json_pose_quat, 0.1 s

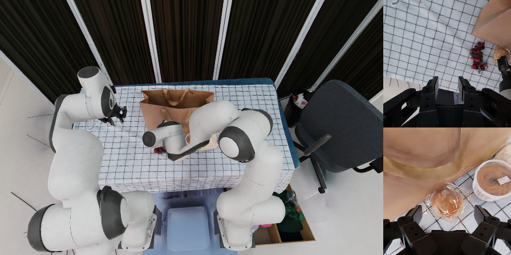R 427 88 106, 47 -22 -86, -58 -81 -11, 81. L 387 328 346, -1 0 -100, 30 -95 0, 32. Camera -128 -19 1227, 48 -1 -88, 0 -100 0
{"right": {"position": [0.427, 0.088, 0.106], "rotation": [0.031, 0.913, -0.307, 0.266], "gripper": 0.081}, "left": {"position": [0.387, 0.328, 0.346], "rotation": [0.002, -0.988, -0.154, 0.004], "gripper": 0.032}}

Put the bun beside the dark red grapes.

{"right": {"position": [0.440, 0.089, 0.092], "rotation": [0.042, 0.911, -0.318, 0.261]}, "left": {"position": [0.385, 0.335, 0.349], "rotation": [0.002, -0.990, -0.139, -0.001]}}
